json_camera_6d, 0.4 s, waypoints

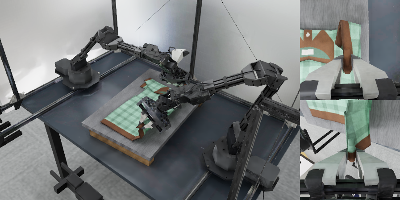R -31 101 1174, -57 53 63, 63 77 -9, 12. L 143 -61 1395, 43 53 73, 79 16 -59, 12. Camera 989, 0 -79 -62
{"right": {"position": [-0.031, 0.101, 1.174], "rotation": [0.533, -0.341, 0.774, 0.626, 0.775, -0.090], "gripper": 0.012}, "left": {"position": [0.143, -0.061, 1.395], "rotation": [0.429, -0.835, 0.345, 0.793, 0.164, -0.587], "gripper": 0.012}}

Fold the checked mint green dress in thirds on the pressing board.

{"right": {"position": [-0.022, 0.117, 1.180], "rotation": [0.539, -0.339, 0.771, 0.631, 0.769, -0.103], "gripper": 0.000}, "left": {"position": [0.154, -0.052, 1.399], "rotation": [0.413, -0.843, 0.346, 0.795, 0.148, -0.588], "gripper": 0.000}}
